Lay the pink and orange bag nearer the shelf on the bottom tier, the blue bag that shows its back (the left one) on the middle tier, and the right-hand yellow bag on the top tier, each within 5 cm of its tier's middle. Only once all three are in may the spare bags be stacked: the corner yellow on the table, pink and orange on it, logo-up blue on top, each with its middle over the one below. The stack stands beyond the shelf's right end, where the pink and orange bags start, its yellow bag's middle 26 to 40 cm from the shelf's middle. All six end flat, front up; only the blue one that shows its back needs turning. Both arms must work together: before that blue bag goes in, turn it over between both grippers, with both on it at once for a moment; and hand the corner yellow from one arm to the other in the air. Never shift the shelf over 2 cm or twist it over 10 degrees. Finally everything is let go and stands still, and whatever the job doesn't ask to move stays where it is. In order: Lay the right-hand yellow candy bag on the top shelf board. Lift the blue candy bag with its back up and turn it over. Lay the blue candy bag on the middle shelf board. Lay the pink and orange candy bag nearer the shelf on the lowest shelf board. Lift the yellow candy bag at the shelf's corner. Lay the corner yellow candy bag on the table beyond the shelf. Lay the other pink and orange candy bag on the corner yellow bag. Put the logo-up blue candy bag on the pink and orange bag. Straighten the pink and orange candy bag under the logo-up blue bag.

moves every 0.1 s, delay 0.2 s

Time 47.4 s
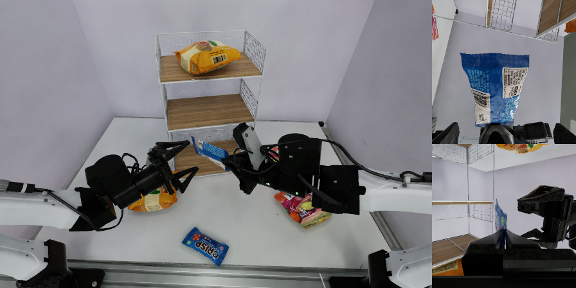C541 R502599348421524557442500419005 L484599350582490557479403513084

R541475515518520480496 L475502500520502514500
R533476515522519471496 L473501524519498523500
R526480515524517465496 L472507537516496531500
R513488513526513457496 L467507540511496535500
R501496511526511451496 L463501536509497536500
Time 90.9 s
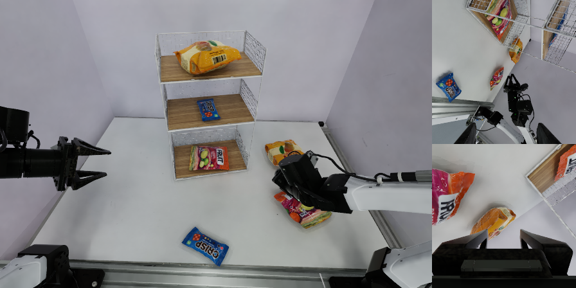C541 R553642371498560580418454532044 L434597343571552548525418552054

R521514443483478442500
R528511449485478440500
R532511455487478439500
R538515463487479438500
R541517468486480437500
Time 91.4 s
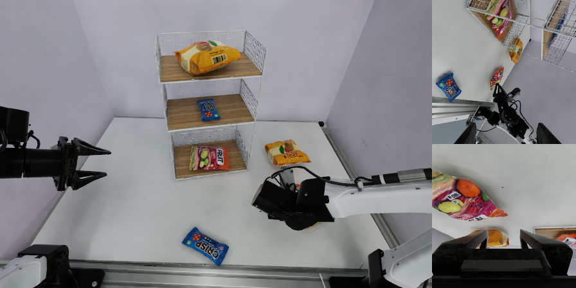C541 R550649350515572568401513508044 L434597343571552548525418552054

R541518474486481438500
R540516478486482439500
R536509482488484446500
R532503486490486452500
R525495492493490463500
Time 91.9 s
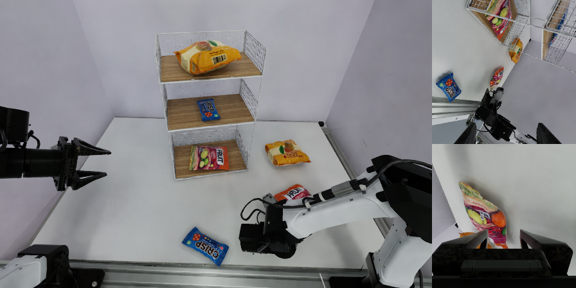C541 R560659337545564563431569479044 L434597343571552548525418552054

R521492495495492470500
R516489499497494478500
R514489500498495483500
R512489500499496486500
R511490501499497488500
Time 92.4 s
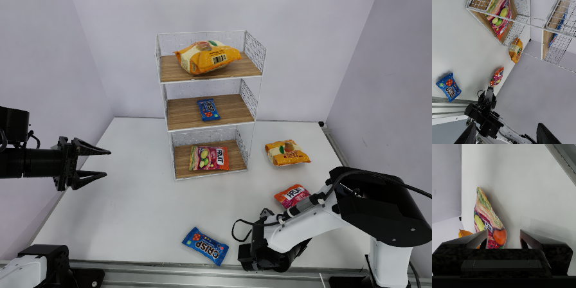C541 R566661334557553563457584468044 L434597343571552548525418552054

R511491500500497488500
R510491501500497488500
R510492500500497489500
R508493500499498492500
R505495500499499495500
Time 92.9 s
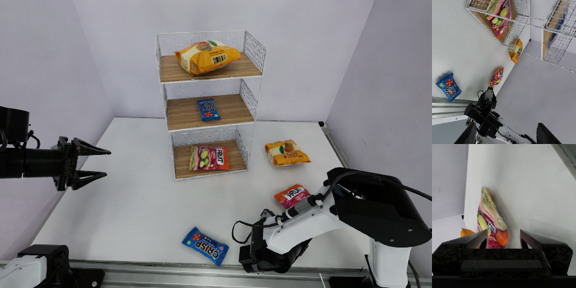C541 R567660334559550564463587467044 L434597343571552548525418552054

R503497500
R502499500
hold
hold
hold
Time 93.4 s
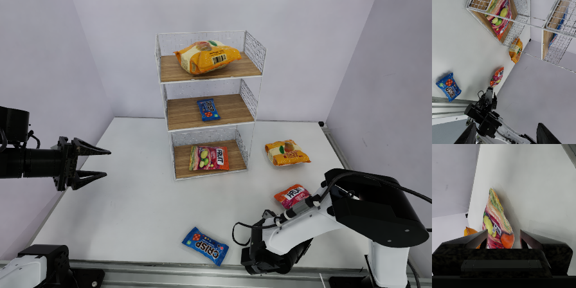C541 R569658334561546565469589466044 L434597343571552548525418552054

R501506501
R502510502
R505517506
R508523510
R513520515
R514516518501500503500
R514510519501500504500
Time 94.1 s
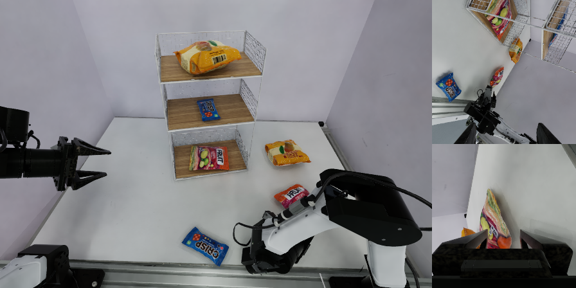C541 R570661336561546564470589465044 L434597343571552548525418552054

R513507519502499504500
R508504516502499506500
R504504513502499507500
R499504509502499507500
R497504506502499506500
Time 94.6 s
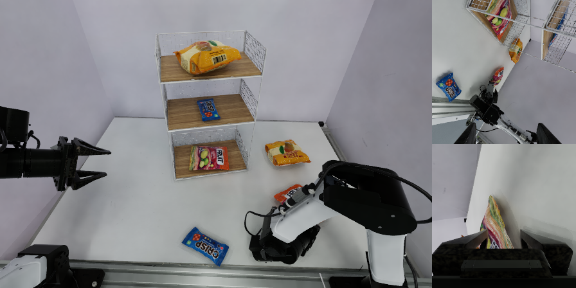C541 R577664341563545563473589464044 L434597343571552548525418552054

R496504504502500506460
R497504502502500506460
R498503502502501506471
R499504500502502506490
R498504500501502506491
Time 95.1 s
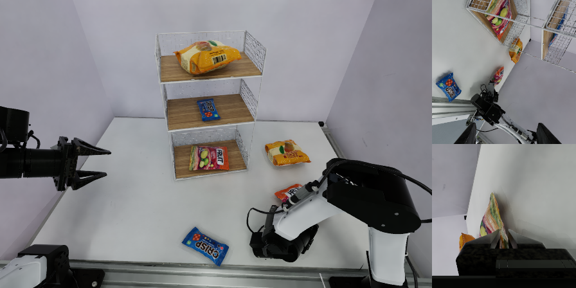C541 R577664343562544565473589464011 L434597343571552548525418552054

R498504500501502506491
R498504500501502505492
R498504500500502504492
R498504499500501503492
R498504499
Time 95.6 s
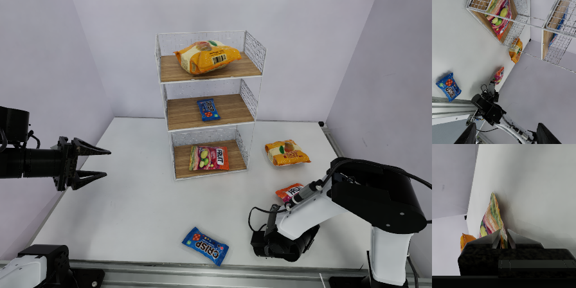C541 R577664343561545565471589465009 L434597343571552548525418552054

R498504499
R498503499
R499503499
R499503499
R499503499
R499502499
R499502499
R499502499
R499502499
R499502499
R499502499
R499502499
R498496499
R498490499
R498475499
R500460500
R501457500
R504456502500499494492
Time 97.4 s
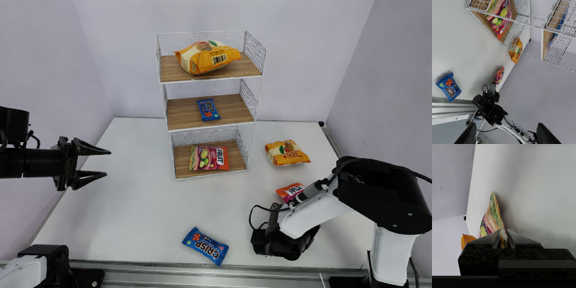C541 R576662343559549564465587466009 L434597343571552548525418552054

R509463503501497487492
R514468504502496483492
R514470505502495483493
R513471506503494483493
R512471507504494484493
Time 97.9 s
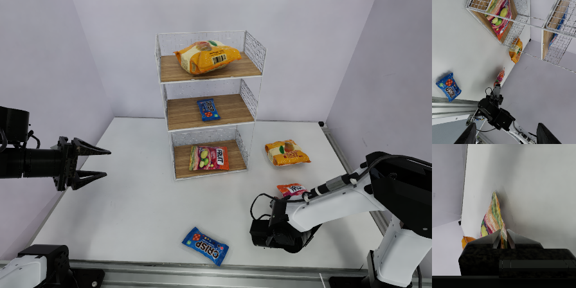C541 R574658341556557560454582465008 L434597343571552548525418552054

R511471507504494484493
R511472508504494484493
R511474508504494485493
R511477507504494486493
R511481505503495488493
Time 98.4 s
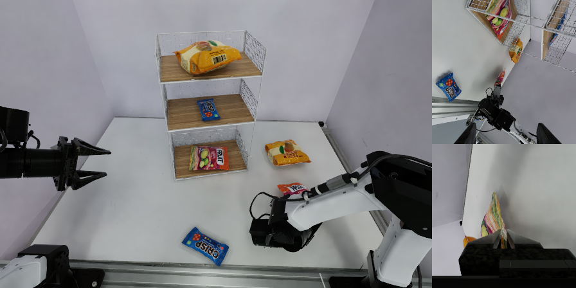C541 R574656341558556560456583465008 L434597343571552548525418552054

R509485504502496490493
R507489503502497493493
R504493501501498495493
R502497500
hold
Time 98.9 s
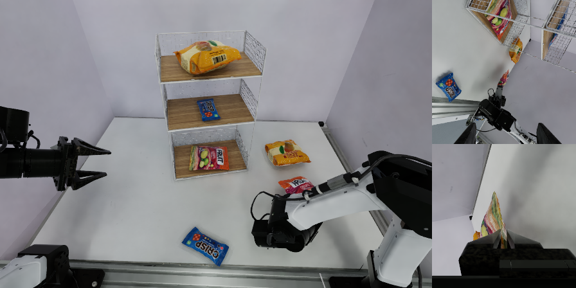C541 R576651343560548564466588466008 L434597343571552548525418552054

R501502499
R500502499
R500502499
R500502499
R500502499
R500502499
R500502499
R500502499
R500502499
R500500504501501501493
R501497509503501501493
R500491524506501500493
R499484538510500500493
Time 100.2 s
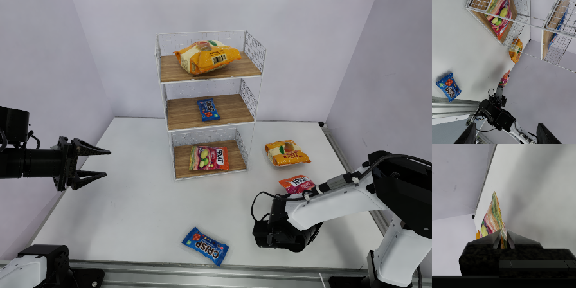C541 R577650344561546565469589466008 L434597343571552548525418552054

R497477558512501498493
R494471572514500496493
R494470585511501494493
R496472591507500491493
R496478590501498487493
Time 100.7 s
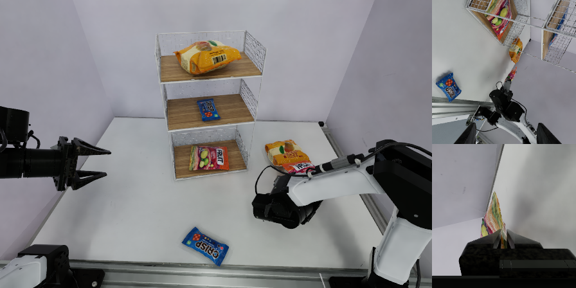C541 R579645359566541563465591477008 L434597343571552548525418552054

R494482586497495485493
R489488574495492485493
R485492564495491486493
R484501547496491488493
R485506537498492490493
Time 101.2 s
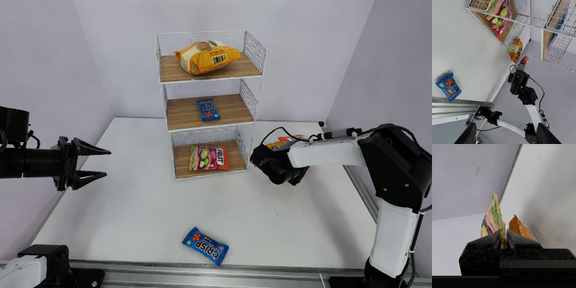C541 R580639387570537561473593475008 L434597343571552548525418552054

R489511525501495493493
R493513519503497496493
R496511514505499498493
R498509511506500498493
R500507509505501498493
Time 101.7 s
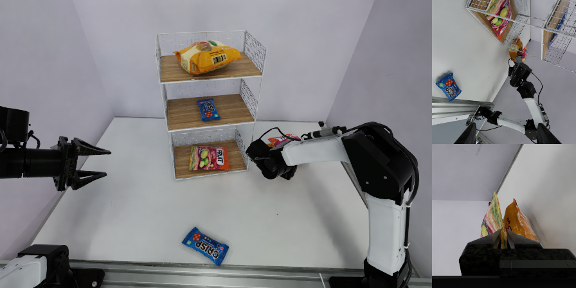C541 R576644396568536564483593466008 L434597343571552548525418552054

R501507507505501498493
R501505506504501498493
R501502506505501498493
R501502506504501498493
R501502506504501498493
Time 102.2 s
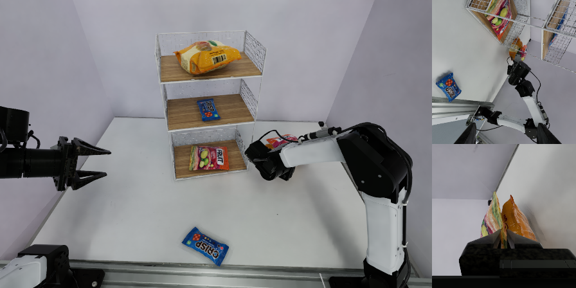C541 R576646397568535565483593467008 L434597343571552548525418552054

R501502506505501498493
R501502506504501499493
R500501504503500500493
R500500502
hold
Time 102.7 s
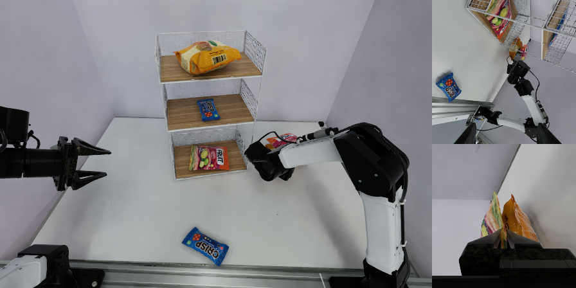C541 R576646398569532565485594470008 L434597343571552548525418552054

hold
hold
hold
R500500500500500501525
R500500500500500501525
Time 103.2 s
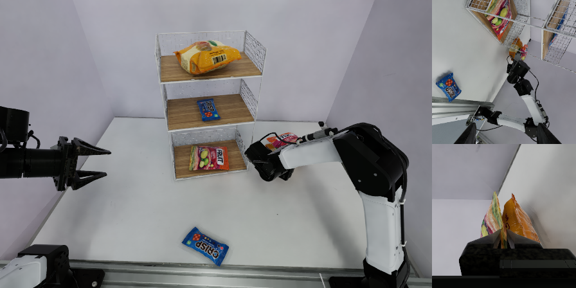C541 R576646398569531566485595471008 L434597343571552548525418552054

R500500500500500501522
hold
hold
hold
R498501496
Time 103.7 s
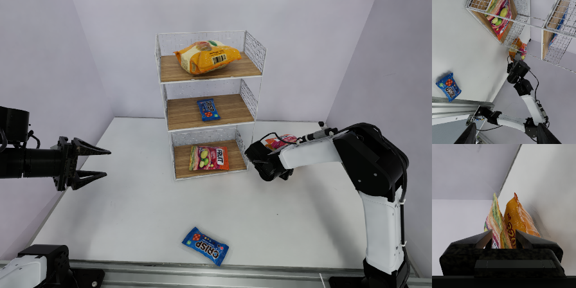C541 R576646399569530566485595472031 L434597343571552548525418552054

R496501493
R490501484498499501500
R484500477498499502500
R470498466497496506500
R459495458497494509500
R447494450494492516500
R441494444492490521500
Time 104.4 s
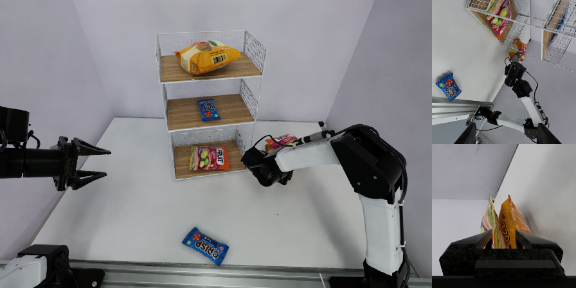C541 R572647392567532567485594470031 L434597343571552548525418552054

R437495438488490526500
R436497434485490529500
R435503433481492530540
R434508432477493530540
R431510433474493531540
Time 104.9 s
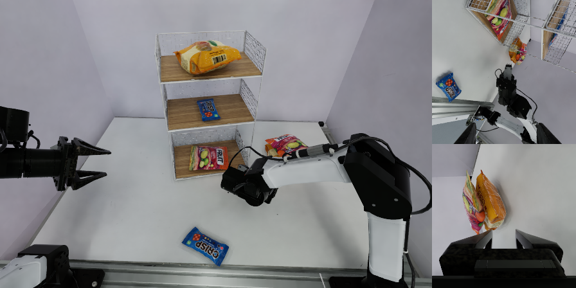C541 R548646372546551573470586458038 L434597343571552548525418552054

R428511432471493531525
R426509431469493532519
R424507429467492532507
R425508430466492530500
R425509431465491529500
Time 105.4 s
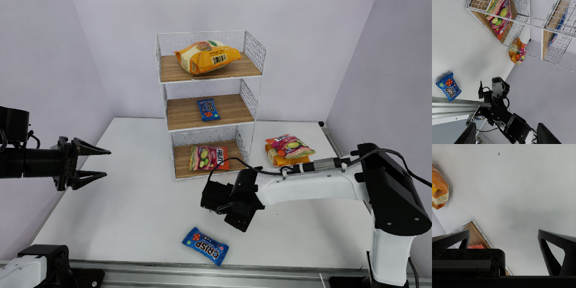C541 R523651349516580558452557434094 L434597343571552548525418552054

R432509441467492526500
R439512448470492523500
R453513460476493516500
R463510468481494513500
R472505476487496509500
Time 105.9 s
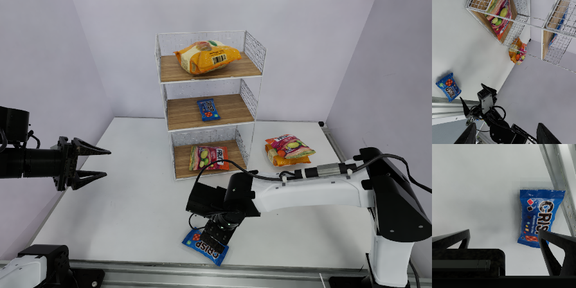C541 R502653330487595529447517417095 L434597343571552548525418552054

R478500482490497507500
R482500485493497505500
R484500487494498504500
R486501488495498504500
R486501489495498503500
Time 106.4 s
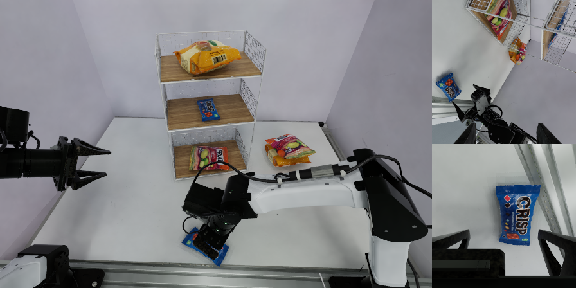C541 R497655326480596519448506415095 L434597343571552548525418552054

R488500490496498503500
R492500493497498502500
R497500496
hold
hold
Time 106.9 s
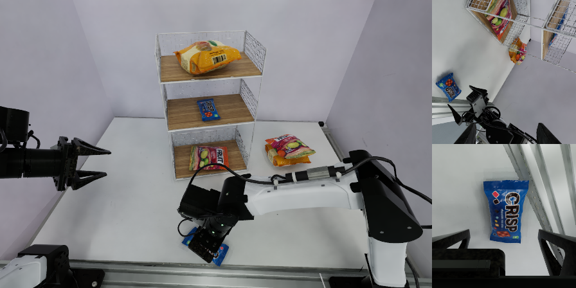C541 R494655323477596514450501414095 L434597343571552548525418552054

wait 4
R500504502
R499508502
R499519502
R499529502
R501536502
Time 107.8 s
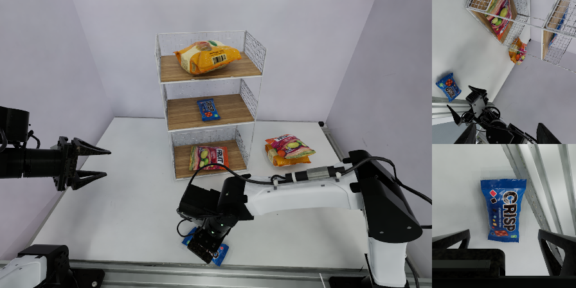C541 R493656323476596514450500414095 L434597343571552548525418552054

R504539502
R504533502
R503527502
R503519501
R504515501
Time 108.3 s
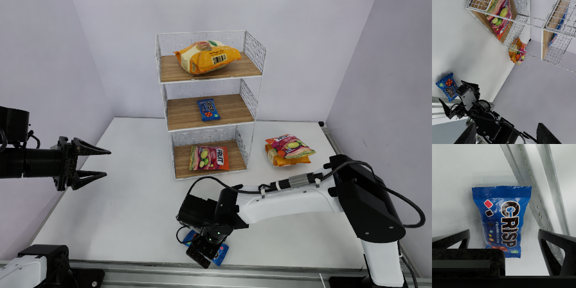C541 R492666323476596514450500414095 L434597343571552548525418552054

R506512500
R508511500
R509511500
R510511500500500497500
R510511500500500497500
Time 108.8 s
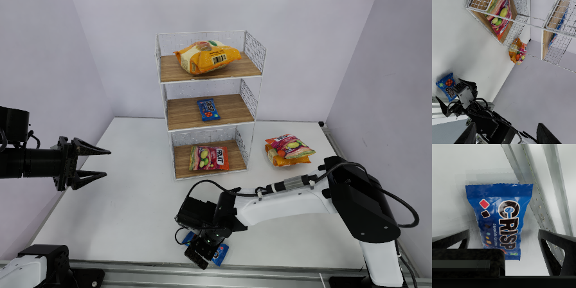C541 R490668323474595514450499414095 L434597343571552548525418552054

R511510500500500496500
R509508500500500497500
R507506500
R507506499
R507506499
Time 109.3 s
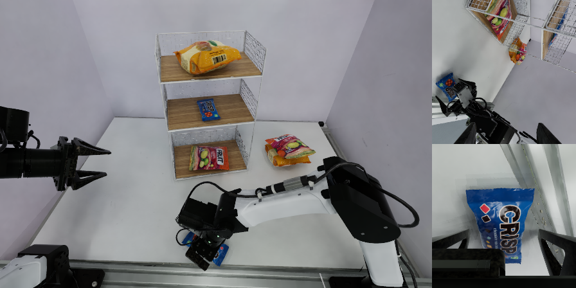C541 R491669323474596514450500414095 L434597343571552548525418552054

R507506499499500497500
R507505499499500497500
R507506498499500497500
R507506499499500497500
R507506499499500497500
R507506499499500497500
R507506499499500497500
R507503499499500497500
R507501498499500497500
R507501498499500497460
R507501498498500497460
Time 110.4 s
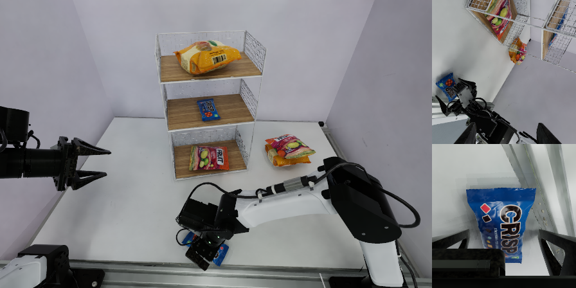C541 R491669324474595516450500414095 L434597343571552548525418552054

R507501498498500497460
R507501498498500497485
R507501499499500496490
R507501499499500496495
R506501499499500497495
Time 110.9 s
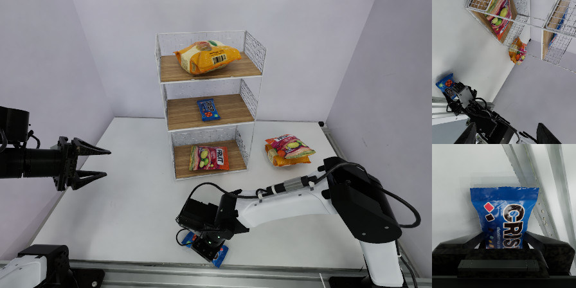C541 R491669323473595515450500413047 L434597343571552548525418552054

R506501499499500497495
R506500499499500497505
R505500499
R505500499
R504500499
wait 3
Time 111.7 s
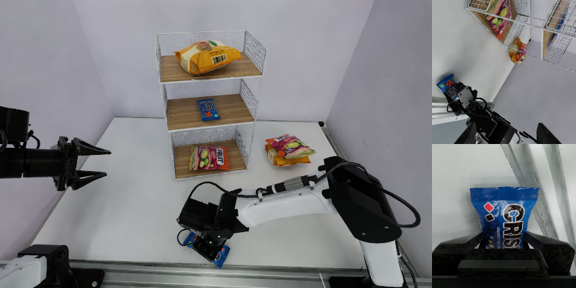C541 R492669323476596514450500413047 L434597343571552548525418552054

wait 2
R500494500
R500488500
R501473499
R500458499
R496453500501500504500
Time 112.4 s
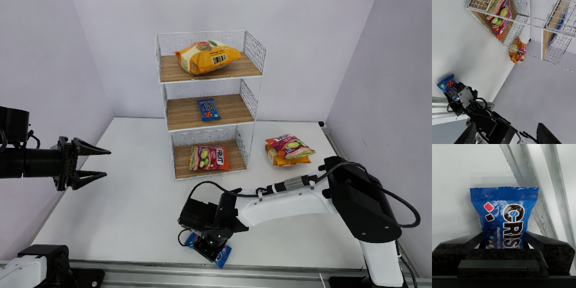C541 R494669323479597514450501413047 L434597343571552548525418552054

R488448501502500509500
R480452503503500513500
R477459504503500514500
R476466504503500514500
R475470504503500514500
